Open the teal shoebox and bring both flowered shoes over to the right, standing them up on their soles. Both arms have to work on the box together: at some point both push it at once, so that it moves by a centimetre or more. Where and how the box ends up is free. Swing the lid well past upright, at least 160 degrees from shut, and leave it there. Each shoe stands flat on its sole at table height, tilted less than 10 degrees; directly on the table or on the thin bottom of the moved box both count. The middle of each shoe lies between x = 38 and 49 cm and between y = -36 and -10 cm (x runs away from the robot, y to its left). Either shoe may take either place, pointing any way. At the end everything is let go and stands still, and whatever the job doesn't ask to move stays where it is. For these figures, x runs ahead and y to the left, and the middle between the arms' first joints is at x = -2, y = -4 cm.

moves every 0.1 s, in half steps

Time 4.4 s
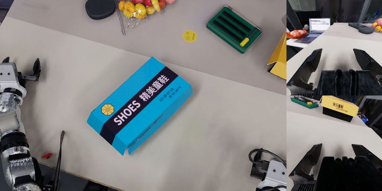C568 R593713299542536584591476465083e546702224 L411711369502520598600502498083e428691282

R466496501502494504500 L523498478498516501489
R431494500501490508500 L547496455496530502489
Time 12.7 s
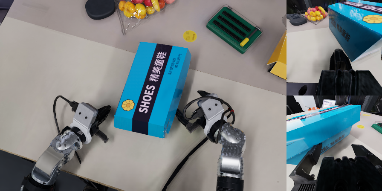C568 R530704336445536576581500558083e546687255 L475711331557535574580498440000e429704259

R515416500507500506500 L362464526505492502500
R510412498507502506500 L361466530504494500500
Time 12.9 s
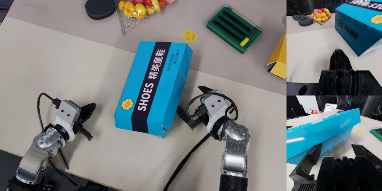C568 R530697335443533575580500560083e547685256 L465709333558535574579498439000e423701257

R491410499503504503500 L356472533503494501500
R478410505501506502500 L352472534503494501500
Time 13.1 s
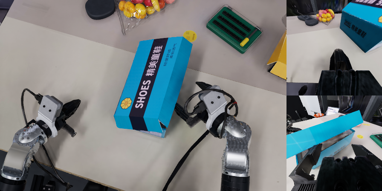C568 R526689335441532574578500562083e548683257 L454707335558535573579498438000e419697257

R467416509498510501500 L364474531503494503500
R461424509499512503500 L378474528503494503500
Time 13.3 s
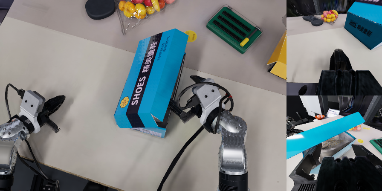C568 R523683336441532574578499562083e548681259 L446706336559535573578498438000e417694258

R448444515496512502500 L403480522503494503500
R443458519493514499500 L422486516502492504500
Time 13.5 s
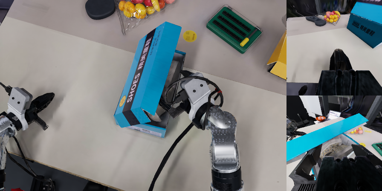C568 R515677336441531574578500562083e545679262 L439704338560534572578497437000e415692259

R438478523490516497500 L449488512502492506500
R434494523490516496500 L465488510504492505500
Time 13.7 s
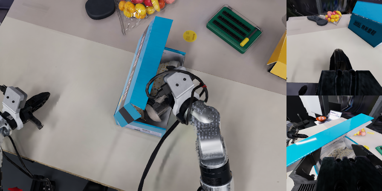C568 R504673338442534574579500561083e539676267 L436704338560534572578496437000e415691259

R438516523486520493500 L476490510504492505500
R441530524485526489500 L478488509504492505500
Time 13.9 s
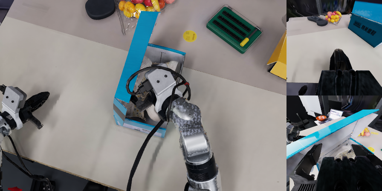C568 R495674339444537574580501560083e532676269 L436704338560534573578496437000e414691259

R452552520482530488500 L478492509502492506500
R466566516480532487500 L477492507502492506500
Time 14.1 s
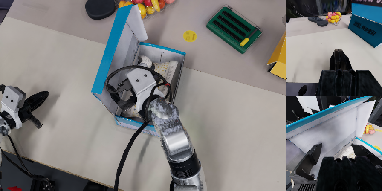C568 R487678339449542575583501556083e525677271 L435704339559534573578497438000e414691260

R484570515481532486500 L481496506502494504500
R494574511482530488500 L488496503
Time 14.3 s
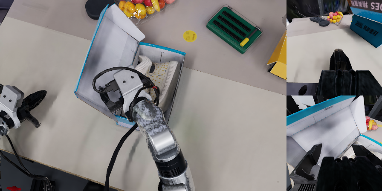C568 R483683339454547576586502551083e520678271 L434703339558534574579498439000e414690260

R506570509485528489500 L494498502
R509568505487524490500
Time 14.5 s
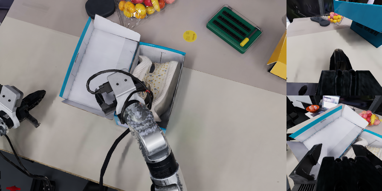C568 R481688339459550576589502546083e516680270 L433703339557534575580498440000e414690260

R530534505485530489500
R547502505483540490500
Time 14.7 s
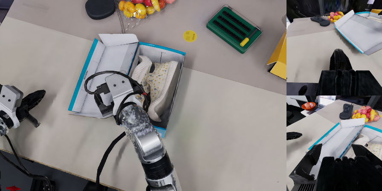C568 R481690339465553577592501540083e513680270 L433703339557534575580499440000e414690260

R557486503478546489500
R563490500475548491500
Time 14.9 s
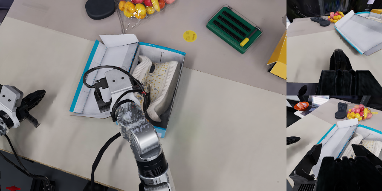C568 R483686339475557578596502529083e509676271 L433703339557534575580499440000e414690260

R582504499477548492493
R593518495478548494493
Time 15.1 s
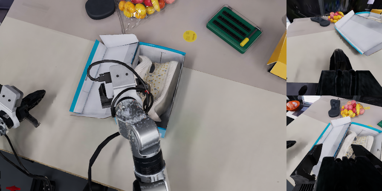C568 R486685339482561578598502521080e507673271 L433703339557534575580499440000e414690260

R613530495485550495484
R621532496489550494487
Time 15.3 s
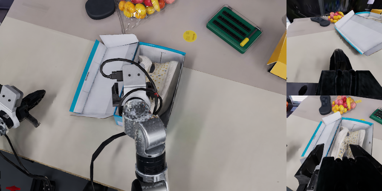C568 R496687338495565576600504504068e507674271 L433703339557534575580499440000e414690260

R617534496493546494481
R605532494493540492486
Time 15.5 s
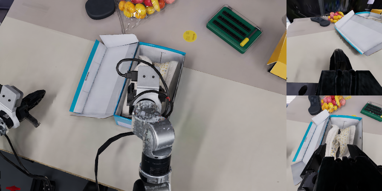C568 R505690338504566575600504492056e508676271 L433703339557534575580499440000e414690260

R582522495494530491493
R563516496494522491500
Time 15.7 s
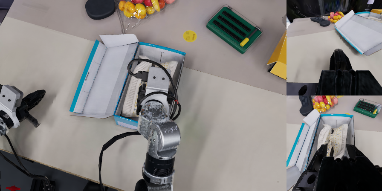C568 R510691338509567574599503484052e509677271 L433703339557534575580499440000e414690260

R542512496495514493500
R529510497495510493500
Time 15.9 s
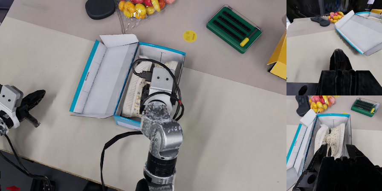C568 R512692338511567573598504482052e509677271 L433703339557534575580499440000e414690260

R521508498497506493500
R519508499497506493500e513504501
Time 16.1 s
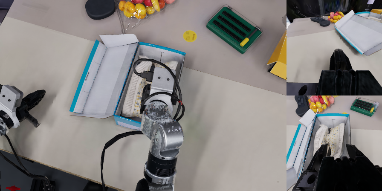C568 R513692338512567573598503481052e509677271 L433703339557534575580499440000e414690260

R516506498497504493500
R510504498498502494500
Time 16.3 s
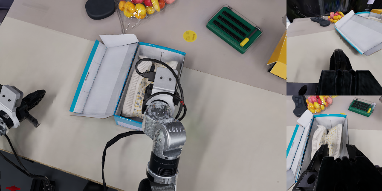C568 R514692338514567573598502480052e510678271 L433703339557534575580499440000e414690260

R507506497496502495500
R506506498
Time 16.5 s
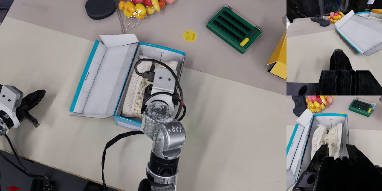C568 R514693337514567572598501480052e510678271 L433703339557534575580499440000e414690260

R506504500
R504498500
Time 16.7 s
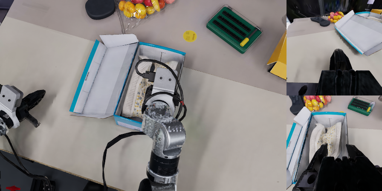C568 R515693337515568572598500479052e511678271 L433703339557534575580499440000e414690260

hold
hold
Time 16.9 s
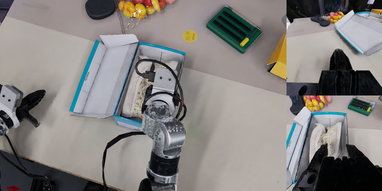C568 R515693337515568572598500479052e511677271 L433703339557534575580499440000e414690260

hold
hold
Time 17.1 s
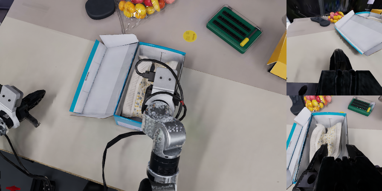C568 R515693337515568572598500479052e511677271 L433703339557534575580499440000e414690260

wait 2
R493514494486506503500
R486530486473510507500
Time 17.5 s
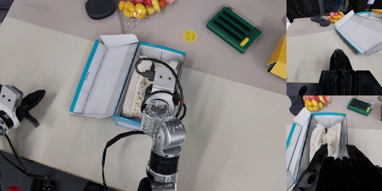C568 R514693337516570569597500478052e510676271 L433703339557534575580499440000e414690260

R482546482465514510500
R485558480461516511500
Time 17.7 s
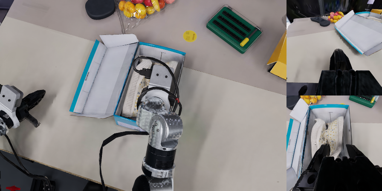C568 R512695336516575564597500475052e508673272 L433703339557534575580499440000e414690260

R492560486471512508500
R494564491481504506500
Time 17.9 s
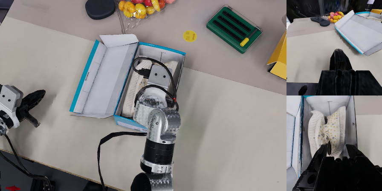C568 R511701335516583554596500471052e508671272 L433703339557534575580499440000e414690260

R503560497488502503500
R504554500492502501500
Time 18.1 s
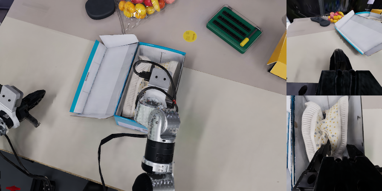C568 R511705335515584552596501471052e508672272 L433703339557534575580499440000e414690260

R504540498494502500500
R503532497
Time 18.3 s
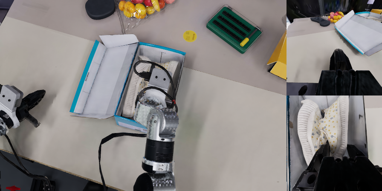C568 R511707335516584552595500470052e509672272 L433703339557534575580499440000e414690260

R501524493
R503522492
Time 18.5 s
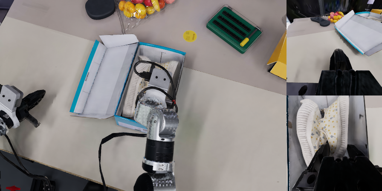C568 R511707335516584552595500470051e509672272 L433703339557534575580499440000e414690260

R503520492494500500460
R501520491494500500460
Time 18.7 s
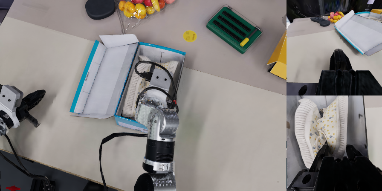C568 R512707335517584552595500470044e509672272 L433703339557534575580499440000e414690260

R499520492494498500460
R499518492496498500460
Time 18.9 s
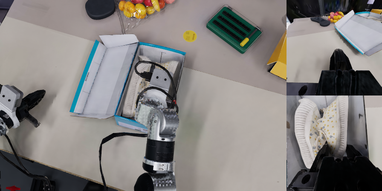C568 R512707335517584552595500470043e509672272 L433703339557534575580499440000e414690260

R499516492496498500460
R499516492
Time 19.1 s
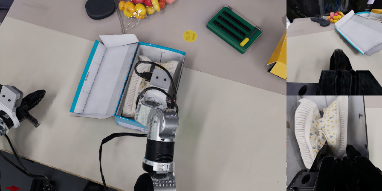C568 R512707335517584552595500470043e509672272 L433703339557534575580499440000e414690260

R499492492498500501490
R499466492502500499490
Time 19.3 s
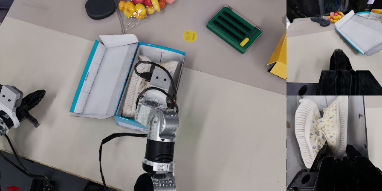C568 R512707335517584552595500470043e509672272 L433703339557534575580499440000e414690260

R499444492506500498490
R498426501512500497490
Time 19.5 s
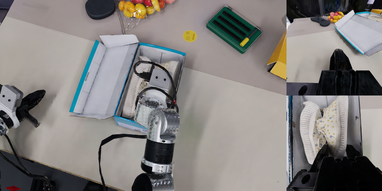C568 R511703334517583552596499471043e508671272 L433703339557534575580499440000e414690260

R500444504510500498490
R499472503
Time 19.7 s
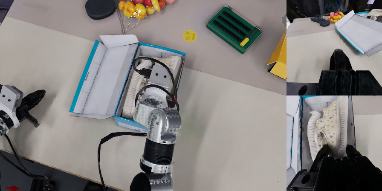C568 R511699334517582554596499471043e507670272 L433703339557534575580499440000e414690260

R499490503
R500490504
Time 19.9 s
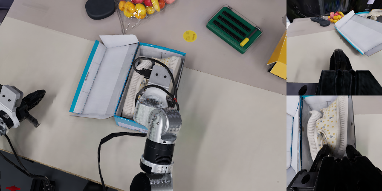C568 R511699334517582554596499471043e507670272 L433703339557534575580499440000e414690260

R500490504
R500490504
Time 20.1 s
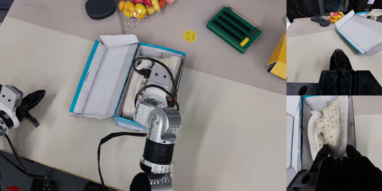C568 R511698334517582554596499471043e507670272 L433703339557534575580499440000e414690260

R500492504
R502494504
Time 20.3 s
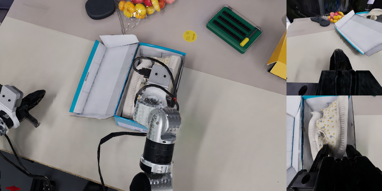C568 R511698334517582555596499471043e507669272 L433703339557534575580499440000e414690260

R501496502
hold
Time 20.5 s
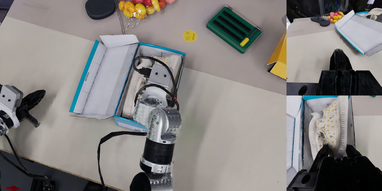C568 R511698334517582555596500471043e507669272 L433703339557534575580499440000e414690260

hold
R502466506517500500490
R505434513533502497490
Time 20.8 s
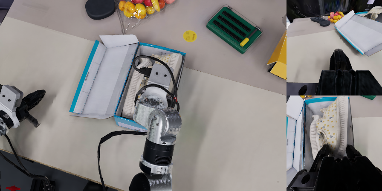C568 R512695335518579559595501470043e507670272 L433703339557534575580499440000e414690260

R507412517543502495490
R509406516545500493490
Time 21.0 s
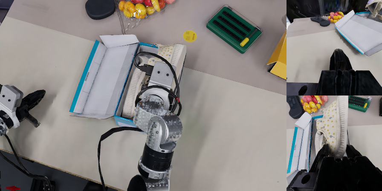C568 R513687337520569569595503469043e506671272 L433703339557534575580499440000e414690260

R516420513540504497490
R523434510538506502490
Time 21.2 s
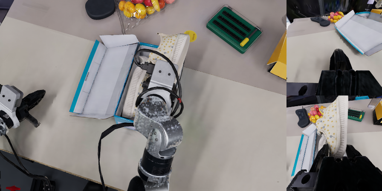C568 R514680338521561577595506469043e506672272 L433703339557534575580499440000e414690260

R541458505529516514490
R553474502524524523490
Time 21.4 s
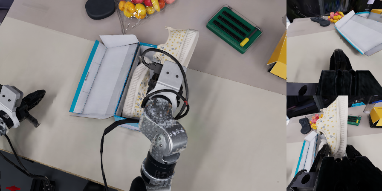C568 R518676339523554581593513465043e507674271 L433703339557534575580499440000e414690260

R560490499520528528490
R568500498517530532490
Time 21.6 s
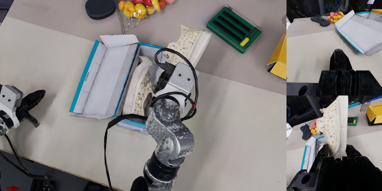C568 R523675339525552582588523458043e507675271 L433703339557534575580499440000e414690260

R570500497517528532490
R570500497519528531490
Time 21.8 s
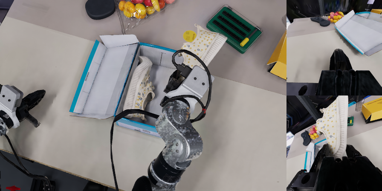C568 R529675338528550582581533452043e508676271 L433703339557534575580499440000e414690260

R568502496519528531490
R568502496520528533490
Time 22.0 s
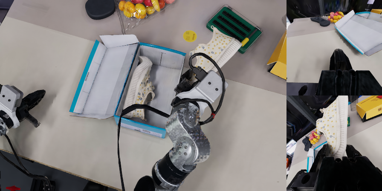C568 R534675338530548582576540448043e509677271 L433703339557534575580499440000e414690260

R561506497520528533490
R557512496517528532490
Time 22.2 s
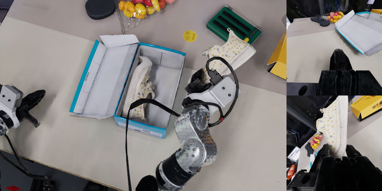C568 R540675338533547582566550445043e510677271 L433703339557534575580499440000e414690260

R546526492518518534490
R537538491519510537490e515530490
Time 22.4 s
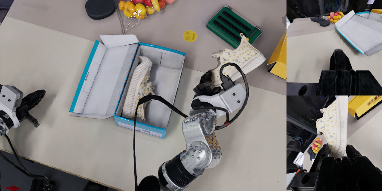C568 R545678337534546582554561443043e511679270 L433703339557534575580499440000e414690260

R527554487520500539490
R516558487523496540490
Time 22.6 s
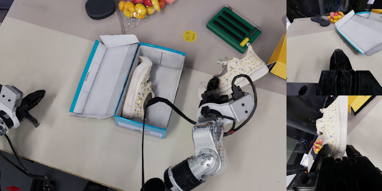C568 R549684335530546584545570445043e512683269 L433703339557534575580499440000e414690260

R507564484523492540490
R504568483523492540490
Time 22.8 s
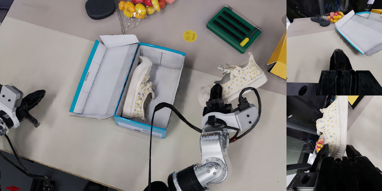C568 R550691333524544586536578450043e513687267 L433703339557534575580499440000e414690260

R502570484523490540490
R504568483525492540490
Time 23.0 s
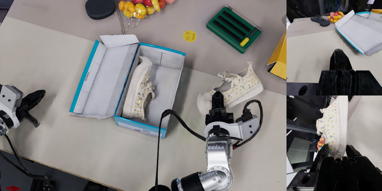C568 R551698331518542589527585455043e514690264 L433703339557534575580499440000e414690260

R499554492517494526490
R489542500512494513490
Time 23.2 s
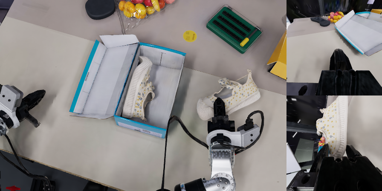C568 R552703330514539591520589458043e515693262 L433703339557534575580499440000e414690260

R490524506508494503490
R491520506
